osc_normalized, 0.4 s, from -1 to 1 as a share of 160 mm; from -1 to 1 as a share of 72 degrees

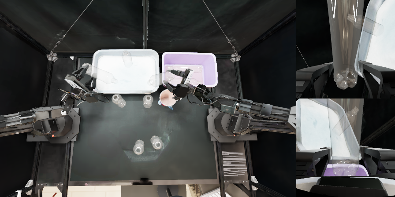R 224 -106 209, 54 77 -34, 75 -26 61, 50. L 251 258 206, 88 -45 -14, -28 -26 -92, 50. Camera -2 0 857, 18 -3 -98, 0 -100 3

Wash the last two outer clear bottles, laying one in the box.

[0.305, 0.162, 0.047, -0.428, -0.214, 0.189, 0.24, 0.275, -0.078, 0.060, 0.326, -0.020, -0.188, 0.25]
